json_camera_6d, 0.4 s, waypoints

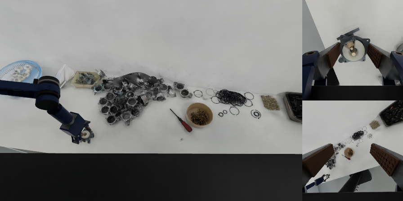R 502 -50 355, -7 -6 100, 76 64 9, 75. L -338 179 745, -1 53 85, 26 -82 51, 54. Base. Head 0 58. Camera 778, 0 -52 -85
{"right": {"position": [0.502, -0.050, 0.355], "rotation": [0.642, -0.766, 0.004, 0.763, 0.640, 0.092], "gripper": 0.075}, "left": {"position": [-0.338, 0.179, 0.745], "rotation": [-0.965, -0.226, 0.134, 0.263, -0.820, 0.508], "gripper": 0.054}, "base": [0.000, 0.000, 0.000], "head": [0.000, 1.010]}

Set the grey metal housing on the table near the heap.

{"right": {"position": [0.502, -0.050, 0.355], "rotation": [0.643, -0.766, 0.005, 0.763, 0.640, 0.090], "gripper": 0.075}, "left": {"position": [-0.335, 0.179, 0.738], "rotation": [-0.964, -0.228, 0.133, 0.264, -0.821, 0.507], "gripper": 0.014}, "base": [0.000, 0.000, 0.000], "head": [0.000, 1.009]}
